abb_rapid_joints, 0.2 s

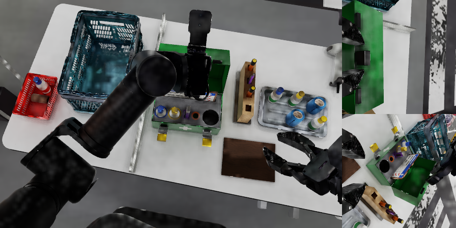R joints 37 -48 -19 -136 -28 36 34, 345 -232 222, 51 60 -62, 76 -65 0, 44. L joints -39 2 -35 -82 74 51 72, 574 2 196, 60 2 -80, 3 -100 -1, 44. Camera 149 3 913, 33 5 -94, 15 -99 0
T_ROB_R: MoveAbsJ [36.7,-48.4,-19.1,-136.3,-28.3,35.7,33.8], vmax, fine, tool0;
T_ROB_R: g_MoveTo 43.8;
T_ROB_L: MoveAbsJ [-39.1,1.8,-34.9,-82.5,73.8,51.5,72.0], vmax, fine, tool0;
T_ROB_L: g_MoveTo 43.9;

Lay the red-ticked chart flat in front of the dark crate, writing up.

T_ROB_R: g_MoveTo 44.6;
T_ROB_L: MoveAbsJ [-39.0,1.9,-34.8,-83.1,73.8,51.4,72.2], vmax, fine, tool0;
T_ROB_L: g_MoveTo 44.6;
